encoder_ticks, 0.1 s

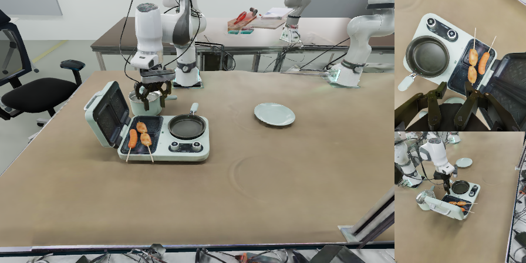R joints 33 4 -46 -135 0 142 -38, 510 -123 146, 5 -6 -100, 43 -90 8, 49. Camera 1247 35 619, -77 2 -64, 2 100 0
2426,2092,1525,513,2047,3662,1621,49

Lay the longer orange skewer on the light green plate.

2365,2180,1533,613,2166,3591,1498,49
